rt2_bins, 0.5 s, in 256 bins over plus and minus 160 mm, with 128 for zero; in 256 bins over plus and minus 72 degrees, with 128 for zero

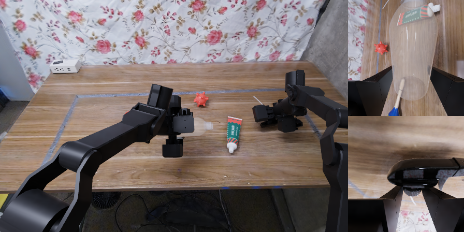R 572 -358 37, 51 -3 -86, -8 99 -8, 28. L 451 14 119, 53 -47 -71, -80 -1 -59, 54. Camera 15 40 637, 69 0 -73, -2 -100 -2

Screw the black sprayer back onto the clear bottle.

0 128 128 128 128 128 128 255 128 129 128 136 157 125 126
